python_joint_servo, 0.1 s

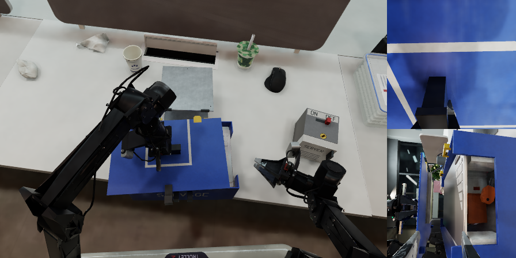R joints -19 73 20 24 -76 59, 278 -222 147, 52 85 -12, 0 -13 -99, 40. L joints -35 114 120 -87 11 -128, 309 42 191, 0 -25 -97, 100 2 -1, 15. Camera 4 8 850, 49 -5 -87, -4 -100 4
right.servo_j([-0.332, 1.273, 0.356, 0.420, -1.331, 1.021])
right.gripper.move(0.040)
left.servo_j([-0.613, 1.982, 2.096, -1.526, 0.184, -2.230])
left.gripper.move(0.015)

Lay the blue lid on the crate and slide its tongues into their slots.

left.servo_j([-0.648, 2.056, 2.200, -1.536, 0.202, -2.250])
left.gripper.move(0.000)
